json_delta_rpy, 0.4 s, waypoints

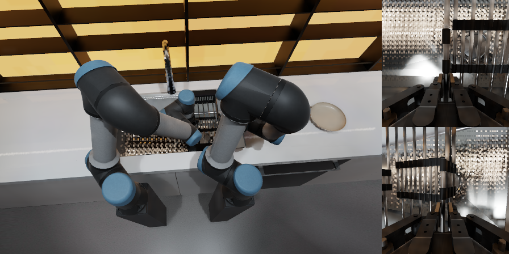R 380 -236 -6, 13 42 -90, 0 -90 -43, 10. L 380 -34 -16, 0 0 -100, 1 -100 0, 8. Camera -197 -16 1027, 48 -3 -87, -7 -100 0

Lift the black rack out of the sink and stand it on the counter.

{"right": {"position": {"x": -28.9, "y": 5.9, "z": 112.9}, "rotation": {"roll": -0.2, "pitch": -0.2, "yaw": 0.0}, "grip": 0.00}, "left": {"position": {"x": -28.8, "y": 5.9, "z": 113.2}, "rotation": {"roll": -0.2, "pitch": -0.2, "yaw": 0.0}, "grip": 0.00}}
